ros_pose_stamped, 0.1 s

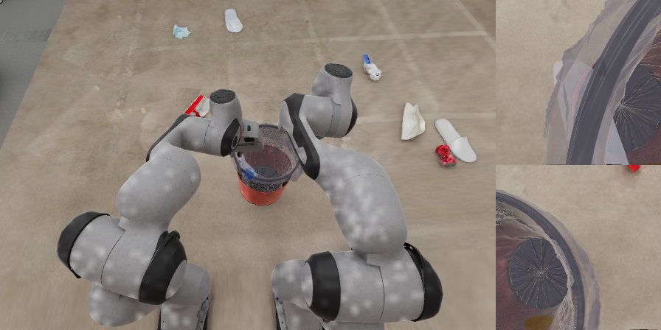R 420 -204 436, 1 10 -100, 0 -100 -10, 47. L 415 26 348, 0 -10 -100, -2 -99 10, 9. Camera -140 -13 1188, 52 0 -85, 1 -100 1
right_pose: {position: {x: 0.4203, y: -0.2044, z: 0.4362}, orientation: {x: -0.999, y: 0.002, z: -0.005, w: 0.048}}
right_gripper: {position: 0.0469}
left_pose: {position: {x: 0.4155, y: 0.0262, z: 0.3481}, orientation: {x: 0.999, y: -0.011, z: -0.002, w: 0.049}}
left_gripper: {position: 0.0094}

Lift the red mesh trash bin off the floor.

right_pose: {position: {x: 0.4211, y: -0.2032, z: 0.4352}, orientation: {x: -0.999, y: 0.001, z: 0.002, w: 0.052}}
right_gripper: {position: 0.0464}
left_pose: {position: {x: 0.4203, y: 0.0240, z: 0.3487}, orientation: {x: 0.999, y: -0.002, z: -0.002, w: 0.049}}
left_gripper: {position: 0.0000}
